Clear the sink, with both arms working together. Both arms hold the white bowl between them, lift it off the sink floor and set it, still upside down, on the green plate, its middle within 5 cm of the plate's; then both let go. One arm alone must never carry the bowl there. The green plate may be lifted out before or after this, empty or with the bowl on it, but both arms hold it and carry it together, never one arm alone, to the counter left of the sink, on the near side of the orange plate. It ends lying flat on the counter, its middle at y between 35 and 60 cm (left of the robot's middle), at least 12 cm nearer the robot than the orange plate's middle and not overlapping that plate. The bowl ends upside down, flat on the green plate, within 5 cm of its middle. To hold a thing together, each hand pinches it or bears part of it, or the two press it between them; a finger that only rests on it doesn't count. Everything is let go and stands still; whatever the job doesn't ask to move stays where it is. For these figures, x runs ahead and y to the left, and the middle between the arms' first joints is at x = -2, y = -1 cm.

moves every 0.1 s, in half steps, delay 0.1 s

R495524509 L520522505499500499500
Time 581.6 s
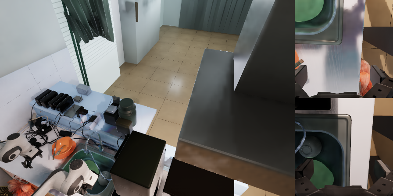C541 R401803363499600503464503407085e357721250 L284805406501600498466498406085e241721298

R491548519501502499500 L540544507498500496500
R487574526503504500500 L560566509496500493500
R485572522 L557566504494500495500
R478578523497506503500 L564576502491498495500
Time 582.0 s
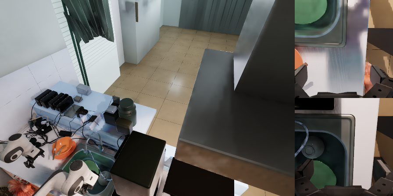C541 R401808365501600505464505407085e357720252 L288810408503600499465500406085e242719301

R477580528499506504500 L568578503491496495500
R473586535500506503500 L574582506491496492500
R475572526499506504500 L559568501491496495500
R473576526499506504500 L561570502491496495500
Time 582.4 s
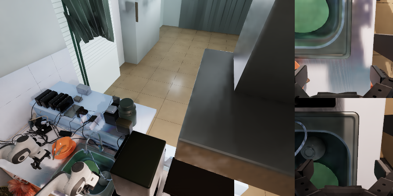C541 R400818369502600506463506407085e359718258 L296819410506600497464499407085e245716310

R474578528499508504500 L565572503493494493500
R473584532502508504500 L572578505491494492500
R475570523500506503500 L559566501491496495500
R474576525499506504500 L561570502491496495500
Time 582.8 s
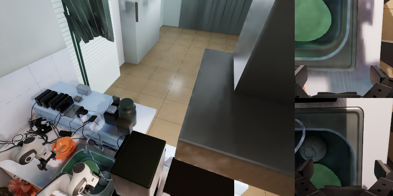C541 R398828372502600507461507408085e362715266 L304828411509600495464498407085e249714319

R475578526499508504500 L567570505493496493500
R474586531500508503500 L575574510493494493500
R475572523500506503500 L562560506491496495500
R475576523499506504500 L565566509491496495500
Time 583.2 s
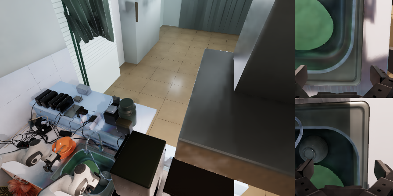C541 R397836375502600507460508409085e365714274 L310835412511599494465498406085e253713327

R475580526499508504500 L568570512493496493500
R475586529500508503500 L577576514491498492500
R477572522500508503500 L563564509493498493500
R478576523499508501500 L564568511493500493500
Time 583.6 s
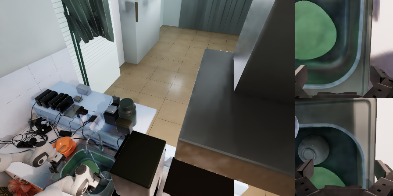C541 R395845379502600508458509410085e368713284 L318844413514599492467497406085e259713337

R480578525499508501500 L567572513493500493500
R483582530500508500500 L574578515491502492500
R488568524499506501500 L561566511493502493500
R492572526499506499500 L564572511493502493500
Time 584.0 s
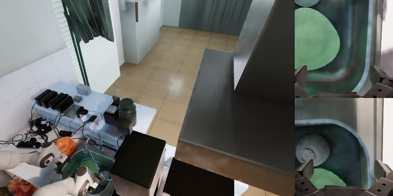C541 R393854382502600509455509411085e371713295 L326852415517598490467496406085e266715347

R497576530497506497500 L567574513493500490500
R498582534498508496500 L574580515493500490500
R499570527497506497500 L560566512494500492500
R504574528497508497500 L561572514494500492500
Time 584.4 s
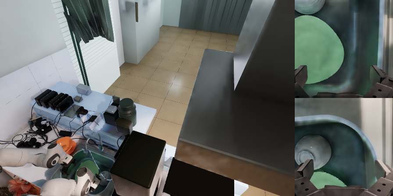C541 R391864386504599510453510413085e376716307 L335862417520597487466495406085e274720357

R508576529498508496500 L566574515494500492500
R508580532500510494500 L573580516493500490500
R504568525498508496500 L561568514494500492500
R502572527498508496500 L563572515493500490500
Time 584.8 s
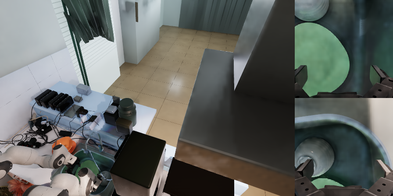C541 R393872388507599510450512414085e379720317 L341869418523596485466494406085e280725365

R504572528498508493500 L563576518494500489500
R508578532500508492500 L569582520494500489500
R505566527500506492500 L557568518495500490500
R507570528500506492500 L560572518493500490500
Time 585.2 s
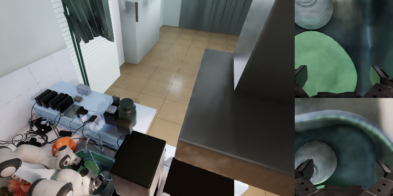C541 R393880392510599509446513417085e378725327 L349878420525595483465493406085e286732373

R509574528500508492500 L561576519493500488500
R511576529500508489500 L566578520493500488500
R512566525500506492500 L556568519494498489500
R511562524500506492500 L553564517494498489500
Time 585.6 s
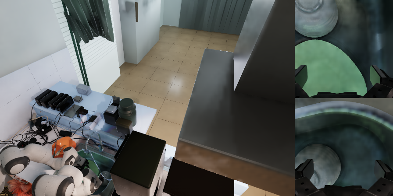C541 R394888395513599509444515419085e375731336 L356887422528594481464492407085e290740380

R511556521500506492500 L549556515494498489500
R511548518501506493500 L544548514495498490500
R509544517501504493500 L540542513495498490500
R506538514501504493500 L534536510495498490500
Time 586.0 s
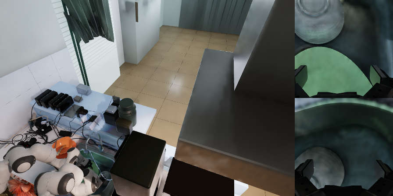C541 R395894397516598509442517420085e372737343 L362894424530593479464491407085e293747385

R506534511500504494500 L530532506497498492500
R506530511501504496500 L527528506497498492500
R506528511501504496500 L524526506497498492500
R507528510501506496500 L523526505497498492500
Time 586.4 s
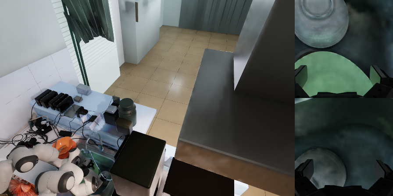C541 R395897399518598509442518420085e369740346 L365897425532592478464490407085e294751387

R506528508501506496500 L523526505497498492500
R504524507501504496500 L520522502497498494500
R503520506 L517518502497498494500
R503518503 L514514500
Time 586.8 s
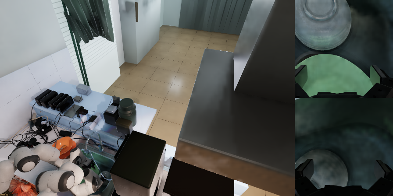C541 R396899399519598509441518421085e369742347 L366899425533592478464490407085e295753388

R503514503 L513512498
R503514503 L511512497
R503512503 L510510498
R501510501 L508510500
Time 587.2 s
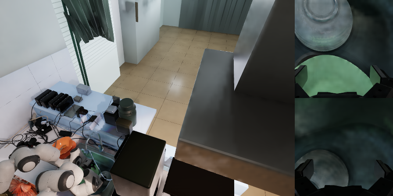C541 R396900400520598509441519421085e368743348 L367900425533592478465490407085e295754389

R501506501 L506508500
L503506503
hold
hold
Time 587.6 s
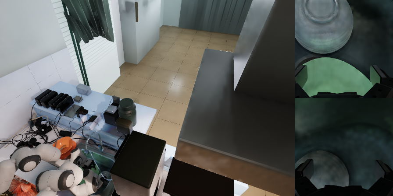C541 R396902400521597509441520422085e367745349 L368901425535591477465490407085e295756390

hold
hold
L500496497
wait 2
L497498497
L497498497
L497498497
L497498497
L497498497
L497498497
L497498497
L497498497
L497498497
L497498497
L497498497
L497498497
R498500496
R498500496
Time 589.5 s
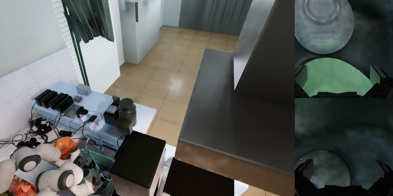C541 R397901400521597509441520422085e367744349 L368901425535591477465490407085e295756390

hold
hold
hold
hold
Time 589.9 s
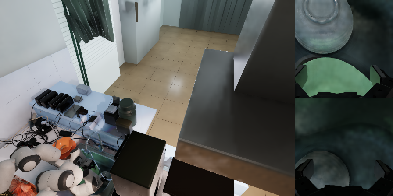C541 R396901400520597509441520422085e366745349 L368901425535591477465490407085e295756390

hold
R515514522497504489500 L520520508494502495500
R530528544496508477500 L540538513488504489500
R534532551495508473500 L546544515487504488500
R539550567495504470500 L557560521481504482500
R541566571495502473500 L559568525478502480500
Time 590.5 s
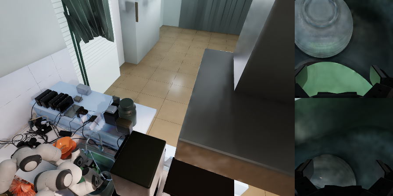C541 R399901403527596506439522424085e363746350 L370903425536589474463488408085e296758391

R539564561496500477500 L550562525481500479500
R540568551497496483500 L542560525482500481500
R538564541498492487500 L535552521482498484500
R534560534498492493500 L532542516482498484500
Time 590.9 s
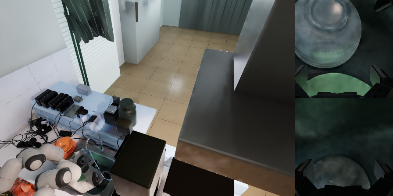C541 R403908409534594505442525423085e358755355 L375910426542585467461484409085e296768396

R529550530500492494500 L527534515485498486500
R525546529500490497500 L523528513488500486500
R519542526500488500500 L520524513490500488500
R515540525500488500500 L517522514488500489500
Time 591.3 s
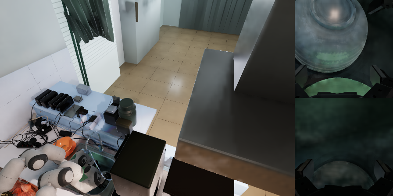C541 R406913411535593504443525421085e358760358 L378914426545581463460481410085e295775399

R514540524500488500500 L516522512488498489500
R514540524500486500500 L516522512490498490500
R512542525501486501500 L516522512490498490500
R509538522501488501500 L515520511493498490500
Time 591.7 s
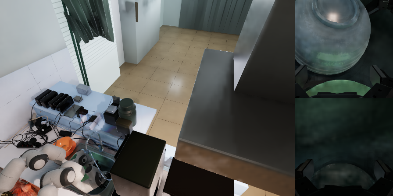C541 R407915412535594505445524420085e360763359 L378916426546579460460479411085e294778400

R509532520500490500500 L512516511493500490500
R508526518500490500500 L510514510494500492500
R506522517500490500500 L509512511493500493500
R505522515500492500500 L509510511494498495500
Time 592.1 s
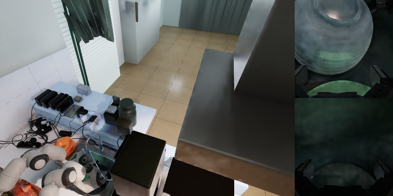C541 R408917413534594505446524419085e362764360 L379917426547578459460478411085e294780400

R505522515501492499500 L509510511494498495500
R505520513501492499500 L507510510497498494500
R505516510 L504510507
R503510506 L502506504
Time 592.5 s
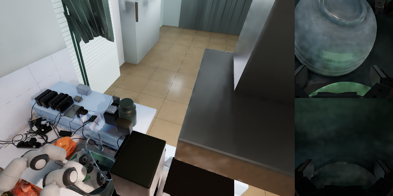C541 R408919414533594506449524418085e362766361 L380918427550576458460477411085e293781401

R503502503
hold
hold
hold
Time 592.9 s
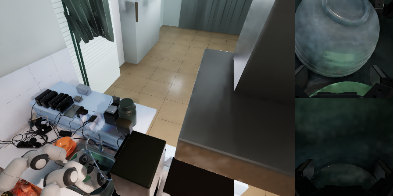C541 R408920414533594507450524417085e362767361 L380918428551575458460477411085e293783402

R489498506 L510498493
R476498514501500501500 L522494485500502500500
R464496521 L532492478
R451496526503498503500 L544490470
R447496527 L544492467499504499500
R443496529 L545490463
R441490527504498504500 L544486462497506500500
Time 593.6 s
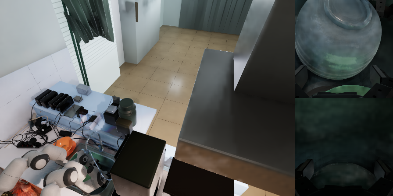C541 R408919415533594507450524417085e362767361 L381918428551576459460478411085e293783401

R440484529504500504500 L543480460496506502500
R440474526506500505500 L541470459497508503500
R441462525506502505500 L540460458496510504500
R440446523507504507500 L540446458497512506500
R440432520507506510500 L538432459497514509500
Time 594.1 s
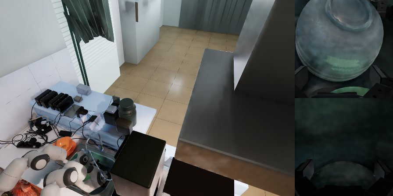C541 R408919416534594507450524417085e363766361 L382918429551576460460479411085e294783401

R437418518509508511500 L537420458499518510500
R434408512510510512500 L534412452498520511500
R421400511512512517500 L522408453499522516500
R410396511512512519500 L510406452501522520500
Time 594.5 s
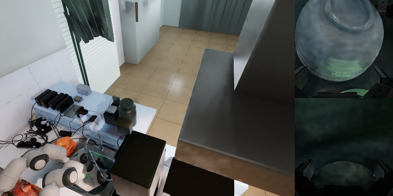C541 R408912417533594508447525419085e364761359 L383911431547578459456481412085e295778399

R410416511511510518500 L507424449499516518500
R415436511509508514500 L510446446498510514500
R421456511507504512500 L514466442496506510500
R424468511507504510500 L518480440495504509500
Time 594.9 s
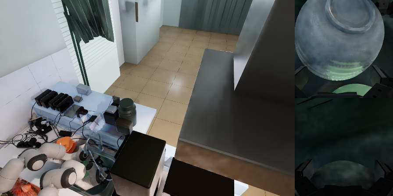C541 R407904417530595509443525422085e366753355 L382902432540581458451481415085e296771397

R427474511507502510500 L519486441493504507500
R428472515507502510500 L521484443493504507500
R431470518507502510500 L522482447495504506500
R431470521507504510500 L524482448495504506500
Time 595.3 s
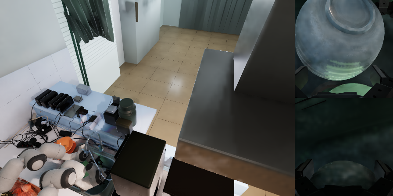C541 R406904416529595509443525422085e366753355 L382903431540582458451480415085e296771397

R433470519507504510500 L524482448495504506500
R402472529512502514500 L496480458498504514500
R374474538515500519500 L465480467501504520500
R375474540516500518500 L468478467501502520500
R364472546518498519500 L455472472502498521500
R360470547518496519500 L448468473502496521500
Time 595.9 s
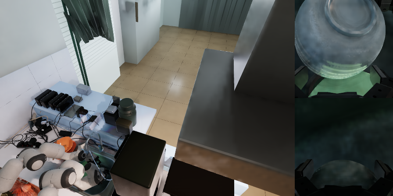C541 R399905417526596511443524421085e365753355 L375904433535584459451479416085e295769396

R362470548518496519500 L451468473502494521500
R355470550518496519500 L443470476505494521500
R349470550518496519500 L440472479505492521500
R357470547516496518500 L447474478503492520500
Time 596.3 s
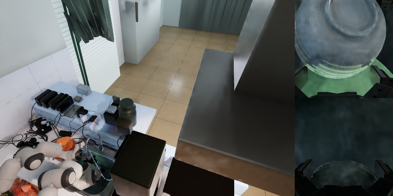C541 R388906421520597515444524420085e364753355 L363903436528588462453478414085e294764395

R353472549516496518500 L444478478503492520500
R350474549515494516500 L440482479506492520500
R357476547515496516500 L447482478505492518500
R353484549515494516500 L443490479506490520500
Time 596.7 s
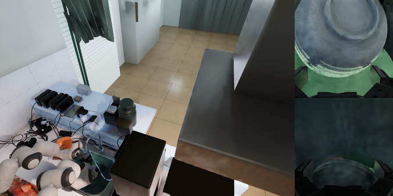C541 R375906424514597519446523419085e362754355 L350903439522591465456477413085e292760394

R353492549516494518500 L444494481505490521500
R373492542515496514500 L465492476503490517500
R390508539515498514500 L482506472503490517500
R404518536515498514500 L498516470505490515500
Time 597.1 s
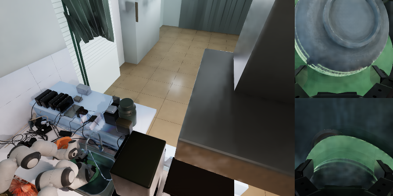C541 R363907428508597522449523417085e360756356 L338905441516593468461476411085e290758394

R415514533512498514500 L510514469503492514500
R425518531512498514500 L520520467503492514500
R432516529512498514500 L526522467502494513500
R434506529510500512500 L530516468502494510500
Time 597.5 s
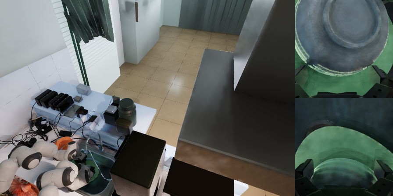C541 R360913428505597524450523417085e359761358 L334909441511595471464476410085e292759394

R437502532512498511500 L533516471500494508500
R439498533512498511500 L533514473500494508500
R437498535512498511500 L533516473500494508500
R439500533512498511500 L533516473500496508500
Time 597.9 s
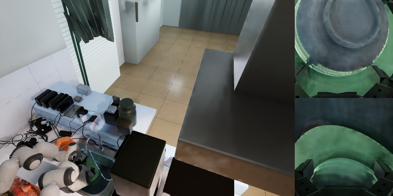C541 R360915428504597524450523417085e360763359 L334910441510595472465476409085e293760394

R439504533512498511500 L533522473500494508500
R439510533512498511500 L534528472500494508500
R439516533510496512500 L534534472500494508500
R437518532510498512500 L534532472500494508500
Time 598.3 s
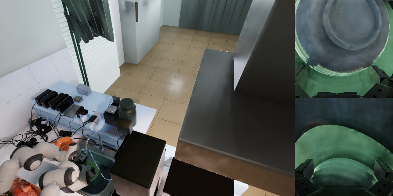C541 R360915428504597525451524416085e360763359 L334911441508596472466476409085e294760393

R439518530510498512500 L536528471500494506500
R500500500500500500500 L500500500500500500500
R500500500 L500500500
R503498494 L504500496
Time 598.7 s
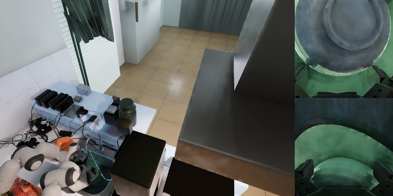C541 R360916429502597526450524417085e362764360 L334912441508596473466477409085e295761393

R503496494 L504500496
R514484488497510503500 L494490500501498501500
R526470484497520509500 L483480503503498503500
R532456478498536514500 L479472505506498505500
R536444473496546519500 L475464504509496505500
R530438468495552520500 L472456504512496508500
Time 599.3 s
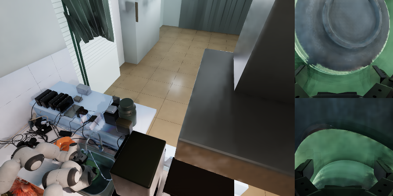C541 R364914430500596526440521423085e367762359 L334912442508596473467477409085e295761393

R521436463494556521500 L467452500512494511500
R513438460491556522500 L464452494513494512500
R509440459488556522500 L464454491513494512500
R507446460488556522500 L464456488513492512500
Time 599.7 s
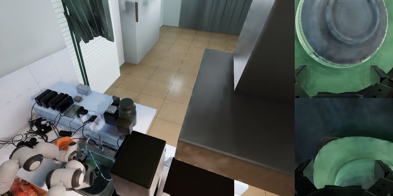C541 R368908429497596527423515438085e374758358 L333909443507597477467480408085e295758392

R507452460487556520500 L464460488513492512500
R507460463487556520500 L463464490513492512500
R504466463485554522500 L462468491513492512500
R502472469485554522500 L462470491513492512500
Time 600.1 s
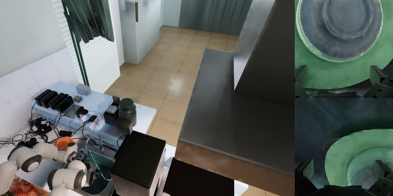C541 R371903429494596526409505460085e380754355 L331906443505598481469484406085e295755389

R500476470485554522500 L462472491513494512500
R501480473485554522500 L463474493513494512500
R498482476484554520500 L464474491512492511500
R495484479484554520500 L464476491512492511500
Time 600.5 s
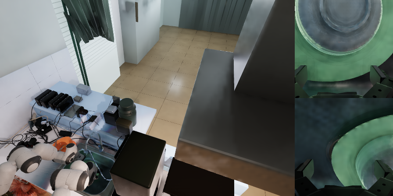C541 R374902429490596525401493487085e385753353 L328905443502599486471487405085e297753387

R495484485484554520500 L463476493512492511500
R494486489484554520500 L463476493512492511500
R493486490484554520500 L464476494513492509500
R491488486486540517500 L469476493510494507500
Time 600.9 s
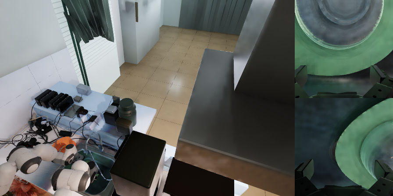C541 R375901430488596524402485510085e387752353 L326905443500599489473490404085e297752386

R487490485489524512500 L474476492507494507500
R484492479490514507500 L477474492506494505500
R484494479492508506500 L479474494506494505500
R482494478492506506500 L480474492506496505500
